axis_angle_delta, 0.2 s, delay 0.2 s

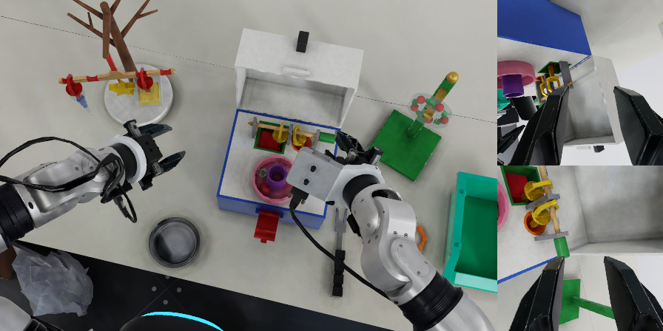R 364 -121 192, 73 33 -59, 67 -24 70, 30. L 335 105 176, 59 -41 -69, 73 63 25, 35. Camera 74 -52 946, 30 6 -95, 18 -98 0

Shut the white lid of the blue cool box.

right position: 0.2 0.8 3.4; rotation: 0.84 -0.15 -0.53 12.8; gripper: 3.1
left position: -3.4 4.9 -3.3; rotation: -0.10 -0.04 0.99 12.1
